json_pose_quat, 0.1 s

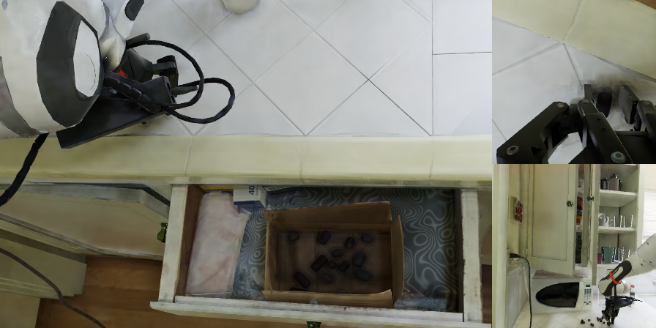R 591 -136 21, -1 0 -100, 12 99 0, 33. Camera 174 -311 711, 38 11 -92, -35 -90 -26
{"arm": {"position": [0.591, -0.136, 0.021], "rotation": [0.006, -0.059, -0.998, 0.001], "gripper": 0.033}}

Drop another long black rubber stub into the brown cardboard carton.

{"arm": {"position": [0.595, -0.136, 0.022], "rotation": [0.005, -0.059, -0.998, 0.000]}}
